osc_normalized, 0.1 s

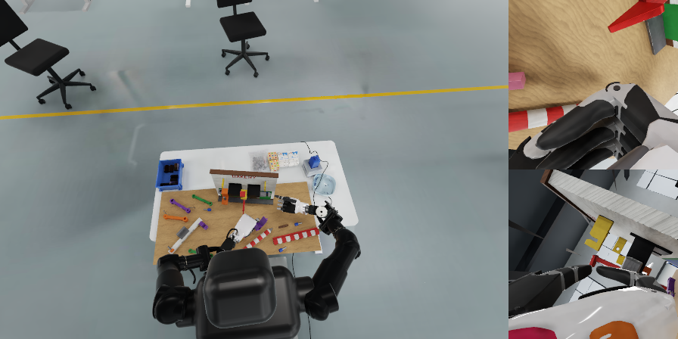R 460 -138 223, 27 85 45, 48 28 -83, 4, tips -24 130 186, -25 159 192, -32 130 140, -50 131 137, -69 135 136. L 345 -41 94, 22 -47 -85, 69 -54 48, 32, tips 26 121 190, 26 173 196, 33 132 138, 50 134 137, 68 137 134. Camera 8 -25 1314, 49 -1 -87, -2 -100 0

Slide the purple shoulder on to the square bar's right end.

[-0.065, 0.006, 0.059, -0.076, -0.106, 0.093, 0.71, -0.001, -0.007, 0.003, -0.002, 0.009, 0.005, 0.000, 0.000, 0.000, 0.000, 0.000, 0.000, 0.000, 0.000, 0.000, -0.025, 0.003, 0.054, -0.084, 0.127, -0.027, 1.00, 0.000, 0.000, 0.000, 0.000, 0.000, 0.000, 0.000, 0.000, 0.000, 0.000, 0.000, 0.000, 0.000, 0.000, 0.000]
